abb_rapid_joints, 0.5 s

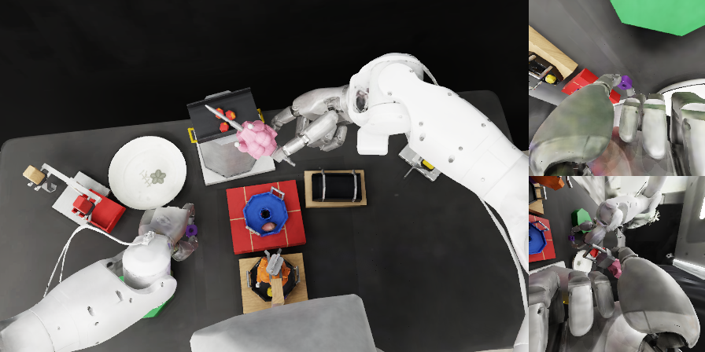R joints 94 -40 -1 74 -15 39 -28, 480 -45 299, -54 76 -37, -66 -11 74, 30, tips -42 -76 198, -40 -115 198, -19 -77 100, 0 -79 94, 19 -84 81. L joints 82 -51 -25 101 -90 -4 -36, 428 142 41, 2 -16 -99, 100 9 0, 20, tips -41 84 194, -40 113 196, -17 76 101, 2 78 95, 21 81 85. Camera 181 25 1073, 32 -5 -95, -16 -99 0
T_ROB_R: MoveAbsJ [94.1,-39.6,-0.9,73.9,-15.1,39.4,-28.3], vmax, fine, tool0;
T_ROB_R: g_MoveTo 30.2;
T_ROB_R: Set_thumb [-42.0,-75.8,198.0];
T_ROB_R: Set_index [-40.3,-114.6,197.7];
T_ROB_R: Set_middle [-19.2,-76.5,99.6];
T_ROB_R: Set_ring [-0.4,-78.7,93.8];
T_ROB_R: Set_little [19.1,-84.0,81.3];
T_ROB_L: MoveAbsJ [82.2,-50.6,-25.3,101.4,-90.4,-3.5,-35.6], vmax, fine, tool0;
T_ROB_L: g_MoveTo 20.3;
T_ROB_L: Set_thumb [-40.9,84.0,194.1];
T_ROB_L: Set_index [-40.2,112.7,195.8];
T_ROB_L: Set_middle [-16.6,76.2,101.4];
T_ROB_L: Set_ring [1.8,78.0,94.5];
T_ROB_L: Set_little [21.4,81.1,85.0];

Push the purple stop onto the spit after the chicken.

T_ROB_R: g_MoveTo 15.2;
T_ROB_R: Set_thumb [-42.2,-75.3,198.2];
T_ROB_R: Set_index [-40.1,-114.1,197.6];
T_ROB_L: MoveAbsJ [87.8,-54.3,-20.1,100.4,-79.9,3.7,-22.9], vmax, fine, tool0;
T_ROB_L: g_MoveTo 5.0;
T_ROB_L: Set_thumb [-41.1,83.6,194.3];
T_ROB_L: Set_index [-40.1,112.5,195.7];
T_ROB_L: Set_ring [1.8,77.9,94.6];
